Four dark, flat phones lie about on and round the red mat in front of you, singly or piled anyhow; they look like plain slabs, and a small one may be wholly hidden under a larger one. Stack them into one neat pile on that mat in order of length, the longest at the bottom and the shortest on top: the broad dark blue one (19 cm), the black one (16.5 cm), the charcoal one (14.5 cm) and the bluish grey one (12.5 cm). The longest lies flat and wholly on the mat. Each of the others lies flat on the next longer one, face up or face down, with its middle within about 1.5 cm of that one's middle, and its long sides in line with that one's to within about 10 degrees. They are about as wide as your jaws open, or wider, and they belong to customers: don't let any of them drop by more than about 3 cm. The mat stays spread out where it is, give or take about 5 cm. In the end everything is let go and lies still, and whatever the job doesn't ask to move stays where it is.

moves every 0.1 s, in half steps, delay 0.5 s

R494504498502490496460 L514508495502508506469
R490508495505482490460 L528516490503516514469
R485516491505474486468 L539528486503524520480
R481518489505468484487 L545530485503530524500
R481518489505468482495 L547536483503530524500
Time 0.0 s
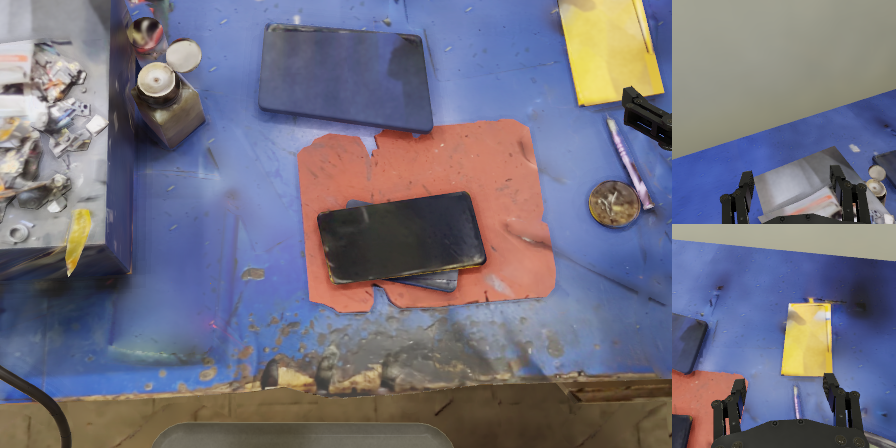C575 R574675327478558579596501526073e572666203 L414644331529527592595500470072e400661199

R481520489507468482500 L545534483505530524500
R481520489507468482500 L547536481503530524500
R483522487505468482500 L547536483503530524500
R483520489505468482500 L547534483503530524500
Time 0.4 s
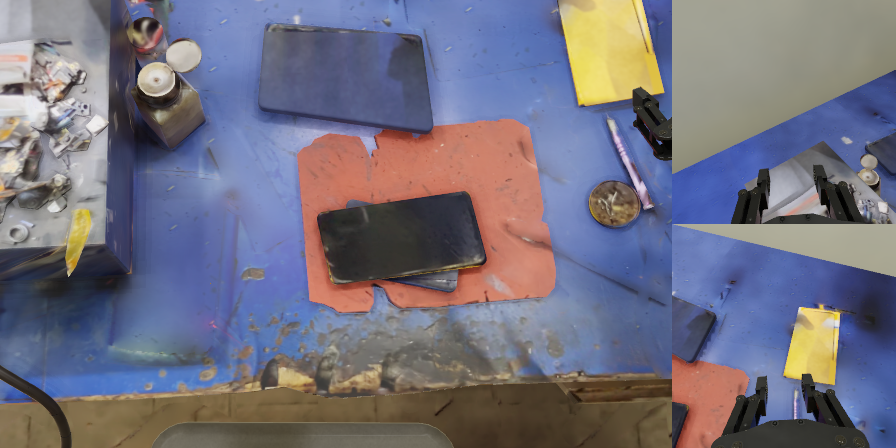C575 R571676327471556577591492540031e576664201 L421646329538527589590511458042e397658196

R483520489507468482500 L547534483503530524500
R481518489507466482500 L547532483505530524500
R481518489507466482500 L547532483505530524500
R483518491507468482500 L547532483505530524500
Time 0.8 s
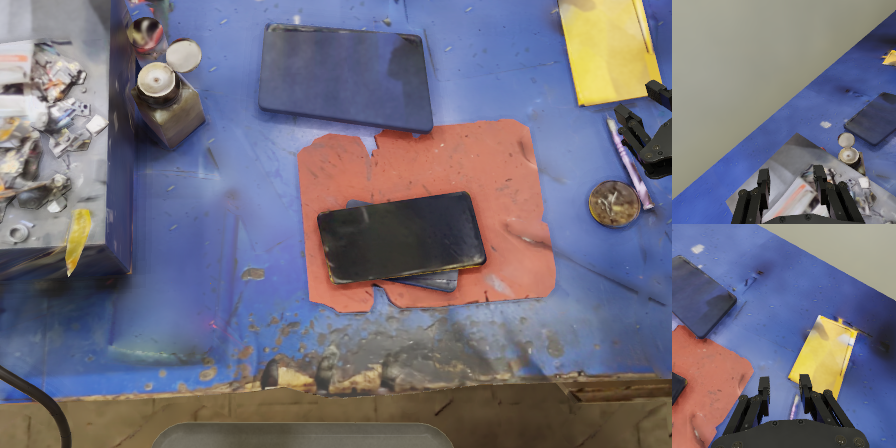C575 R567679324460556573577478559028e583660200 L430653325551531580575528441042e389652195

R483518491507468482500e539472516 L547530485505530524500
R484516493507468482500e543468518 L547530485505530524500
R483518491507468482500 L547530483505530524500
R483518491507468482500 L547530483505530524500
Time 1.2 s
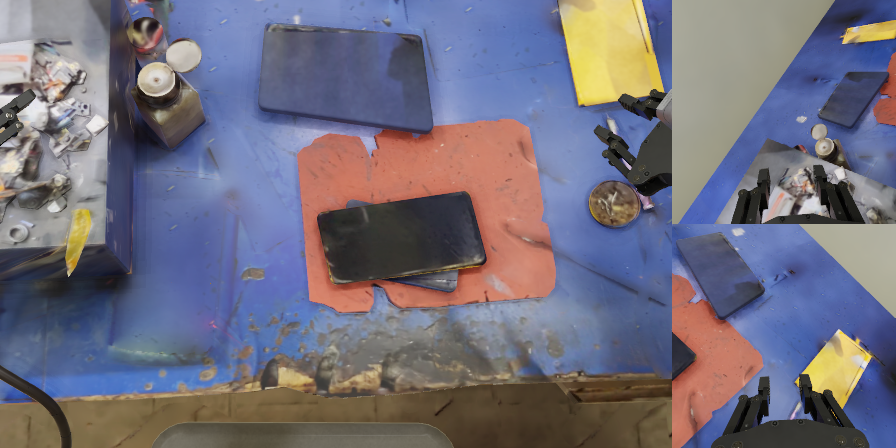C575 R563683322451558565557465574028e589657201 L440659322562538569555542428042e384647198

R483518491507468482500 L547530485505530524500
R484516493507468482500 L547530485507530524500
R482516493507468482500e530472528 L547530485507530524500
R482516493507468482500e530468530 L547530483505530524500
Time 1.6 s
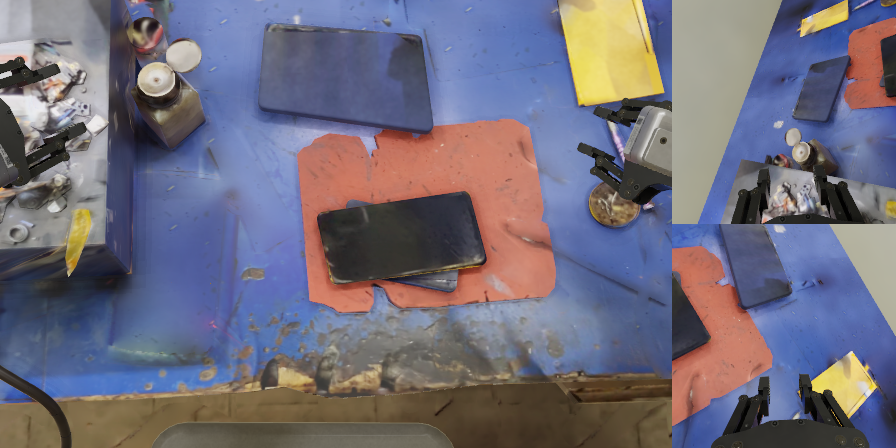C575 R559686320444562556533455583028e596652204 L449666318568546557530553421042e379643205

R483516491507466482500 L547528485505530524500
R484516493509466481500 L549528485505532522500
R484516493509468481500 L549528487505532522500
R483516491507468482500 L549530487507530522500
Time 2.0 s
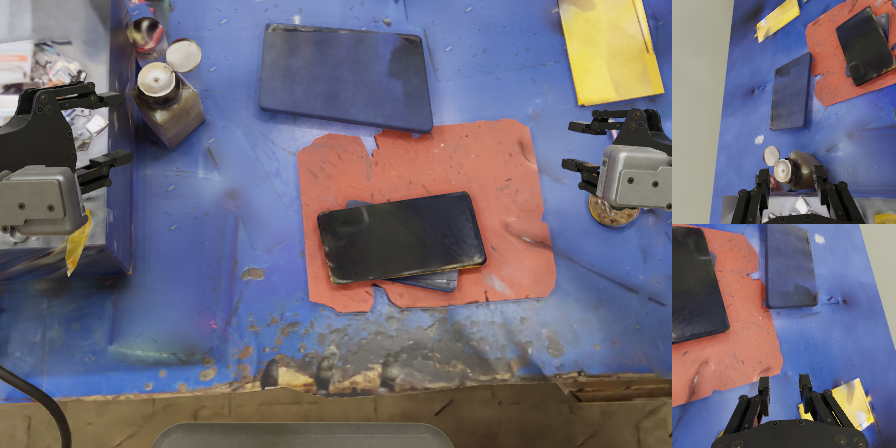C575 R555690318441566546507448585028e600649209 L459672315570556544503559420042e378641213

R484516493507468482500e512480533 L549530485507530522500
R484516495509468481500e514478533 L549532483505530522500
R486518493509468481500 L549530487505530522500e523498561
R482518493507468484500 L551532485505530522500e522492565
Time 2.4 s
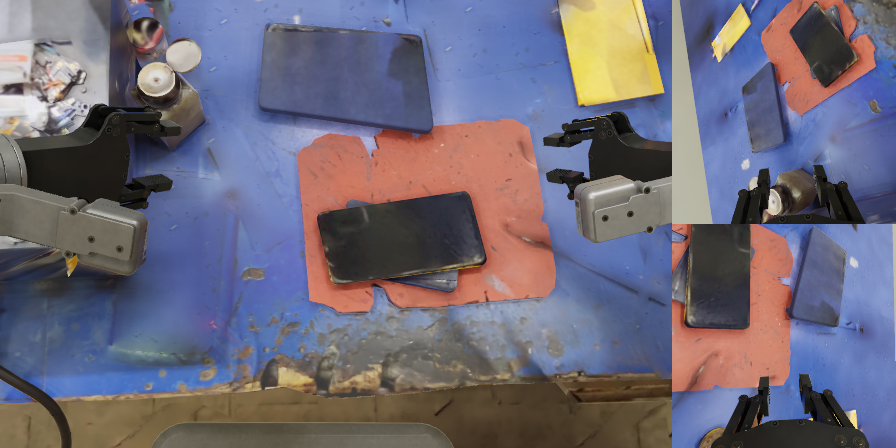C575 R552693316440572535480443580028e603645215 L468679311567567531475560424042e380643223

R482518493507468484500 L547534487507530524500
R480518493507466484500e500490534 L549536485507532524500
R480518493507466482500e500488534 L549534483505530524500
R484518495509468481500 L549536483505530524500e536482566
